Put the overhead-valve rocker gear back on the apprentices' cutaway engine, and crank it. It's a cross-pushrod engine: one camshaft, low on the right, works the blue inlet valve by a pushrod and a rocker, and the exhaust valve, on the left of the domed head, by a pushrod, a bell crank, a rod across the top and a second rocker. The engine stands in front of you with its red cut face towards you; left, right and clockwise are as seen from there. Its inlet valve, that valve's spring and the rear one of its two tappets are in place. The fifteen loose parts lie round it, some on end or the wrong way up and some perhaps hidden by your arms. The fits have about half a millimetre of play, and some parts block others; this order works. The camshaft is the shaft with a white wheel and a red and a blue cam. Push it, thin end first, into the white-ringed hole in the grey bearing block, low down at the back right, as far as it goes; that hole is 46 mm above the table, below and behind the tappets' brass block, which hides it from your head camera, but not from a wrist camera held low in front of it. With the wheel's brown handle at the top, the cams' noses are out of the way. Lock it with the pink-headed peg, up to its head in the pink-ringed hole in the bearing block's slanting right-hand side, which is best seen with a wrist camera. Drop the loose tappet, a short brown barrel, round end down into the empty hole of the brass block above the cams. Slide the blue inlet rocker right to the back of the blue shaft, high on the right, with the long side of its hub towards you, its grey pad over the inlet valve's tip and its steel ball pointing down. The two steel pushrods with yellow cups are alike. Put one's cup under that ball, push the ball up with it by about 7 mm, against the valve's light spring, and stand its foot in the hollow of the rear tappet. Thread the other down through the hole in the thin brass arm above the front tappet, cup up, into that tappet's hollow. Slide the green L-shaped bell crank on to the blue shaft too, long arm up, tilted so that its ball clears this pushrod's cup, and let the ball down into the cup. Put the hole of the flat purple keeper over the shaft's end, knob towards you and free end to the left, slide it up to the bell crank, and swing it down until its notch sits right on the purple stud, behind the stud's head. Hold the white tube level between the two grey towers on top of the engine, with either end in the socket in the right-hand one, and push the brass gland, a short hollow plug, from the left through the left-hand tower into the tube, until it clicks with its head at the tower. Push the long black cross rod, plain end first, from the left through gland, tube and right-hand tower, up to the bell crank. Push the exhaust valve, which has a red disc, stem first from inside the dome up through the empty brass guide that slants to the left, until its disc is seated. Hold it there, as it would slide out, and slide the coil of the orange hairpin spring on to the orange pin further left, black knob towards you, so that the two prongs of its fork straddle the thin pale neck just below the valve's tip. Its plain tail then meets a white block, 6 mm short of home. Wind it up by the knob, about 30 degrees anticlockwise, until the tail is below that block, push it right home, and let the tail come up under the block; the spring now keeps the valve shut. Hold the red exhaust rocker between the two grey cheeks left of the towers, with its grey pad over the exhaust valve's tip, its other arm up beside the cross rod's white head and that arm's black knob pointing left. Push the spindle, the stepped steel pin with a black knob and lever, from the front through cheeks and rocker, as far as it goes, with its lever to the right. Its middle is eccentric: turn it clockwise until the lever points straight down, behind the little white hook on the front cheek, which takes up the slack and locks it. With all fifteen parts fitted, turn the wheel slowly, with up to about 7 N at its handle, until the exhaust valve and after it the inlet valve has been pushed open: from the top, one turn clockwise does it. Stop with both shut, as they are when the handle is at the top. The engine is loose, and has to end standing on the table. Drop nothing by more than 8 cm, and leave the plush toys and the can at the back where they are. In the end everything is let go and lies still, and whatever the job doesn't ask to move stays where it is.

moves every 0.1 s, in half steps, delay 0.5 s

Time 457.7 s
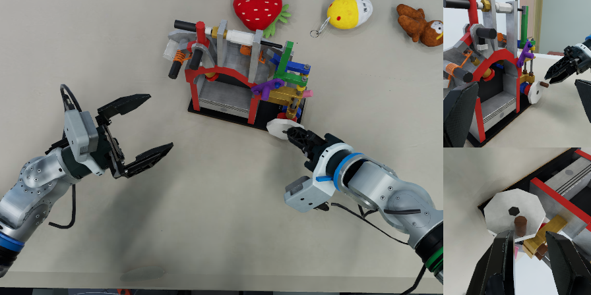C568 R530648317461564566427435519029e571603249 L479623312589489544544499410081e416630252

R500506504500500498471
R500504500500500498484
R500504500500500498490
R500504500500500498490
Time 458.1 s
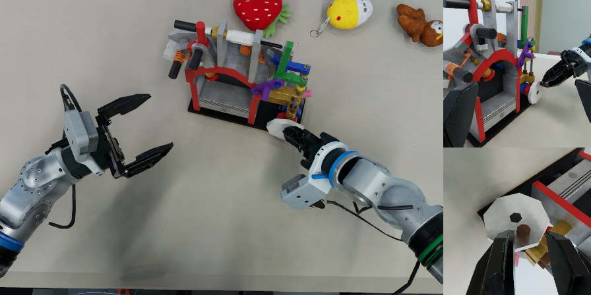C568 R529650319460564566427435519029e570604251 L479623312589489544544499410081e416630252

R500504500500500498490
hold
hold
hold
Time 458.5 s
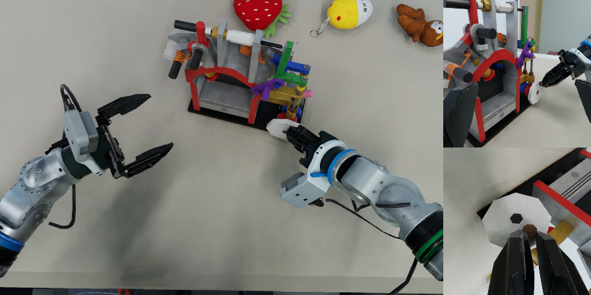C568 R529651319460564566427435520011e570605251 L479623312589489544544499410081e416630252

hold
hold
hold
hold
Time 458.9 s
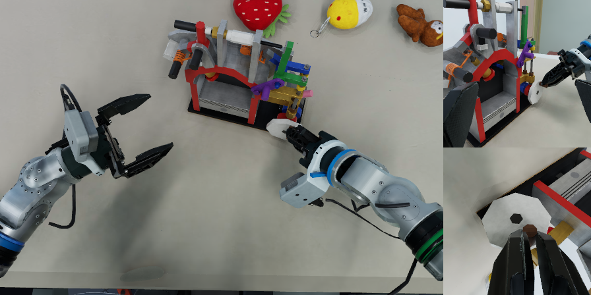C568 R529651319461564566426435519011e570605251 L479623312589489544544499410081e416630252

R502504500
R506506500
R508508498
R510508498
R512510497
R514512497
R514514497
R516516495
